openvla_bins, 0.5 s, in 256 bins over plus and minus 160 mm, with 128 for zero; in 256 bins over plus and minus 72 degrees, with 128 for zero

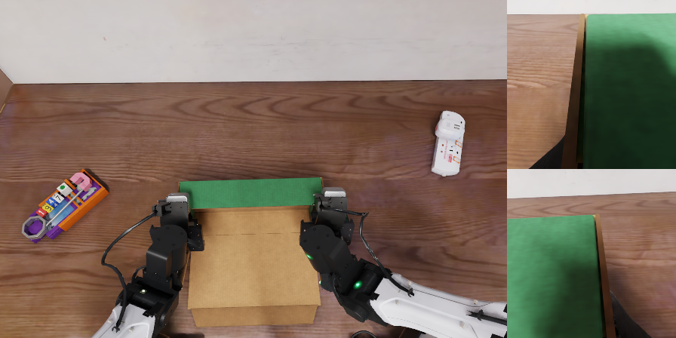R 142 75 753, -1 -62 79, 100 -2 -1, 9. L -152 91 770, 1 -58 81, 100 -1 -2, 9. Camera 818, -1 -50 -87

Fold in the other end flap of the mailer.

127 127 126 129 128 129 89 128 127 128 128 128 128 0
